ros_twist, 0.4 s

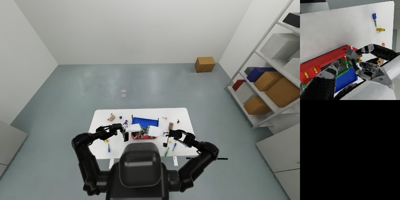R 313 -43 218, 2 60 -80, 17 78 60, 34, tips -1 122 194, 1 174 211, -15 121 160, -37 126 155, -59 132 151. L 336 0 172, -37 -54 -75, 48 -81 34, 15, tips 6 110 200, 7 160 212, 18 115 159, 40 119 155, 62 123 151. Camera -51 -45 1141, 63 -3 -77, -3 -100 2

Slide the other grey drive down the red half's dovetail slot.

right_twist: {linear: {x: -0.022, y: 0.026, z: 0.018}, angular: {x: -0.87, y: -0.79, z: 0.55}}
right_gripper: {position: 0.039}
right_thumb: {thumb_x: 0.000, thumb_y: 0.000, thumb_z: 0.000}
right_index: {index_x: 0.000, index_y: 0.000, index_z: 0.000}
right_middle: {middle_x: 0.000, middle_y: 0.000, middle_z: 0.000}
right_ring: {ring_x: 0.000, ring_y: 0.000, ring_z: 0.000}
right_little: {little_x: 0.000, little_y: 0.000, little_z: 0.000}
left_twist: {linear: {x: -0.008, y: -0.004, z: 0.019}, angular: {x: 0.39, y: 0.14, z: -0.19}}
left_gripper: {position: 0.000}
left_thumb: {thumb_x: 0.000, thumb_y: 0.000, thumb_z: 0.000}
left_index: {index_x: 0.000, index_y: 0.000, index_z: 0.000}
left_middle: {middle_x: 0.000, middle_y: 0.000, middle_z: 0.000}
left_ring: {ring_x: 0.000, ring_y: 0.000, ring_z: 0.000}
left_little: {little_x: 0.000, little_y: 0.000, little_z: 0.000}
